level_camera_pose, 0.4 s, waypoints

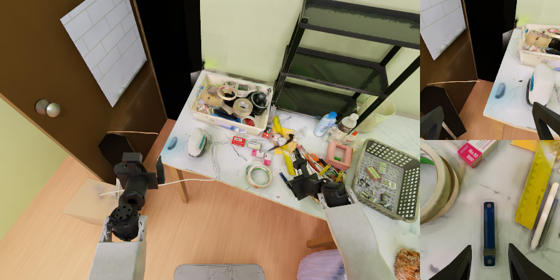R 334 791 297, -24 82 52, 91 0 42, 35. L -200 587 292, -3 33 94, 100 3 2, 89. Base. Camera 835, 1 85 53, 100 -1 0
R583698324476582552591500542035 L450647323497533594600503502089 B500500500

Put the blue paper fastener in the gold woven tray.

R581705327475582551590500544036
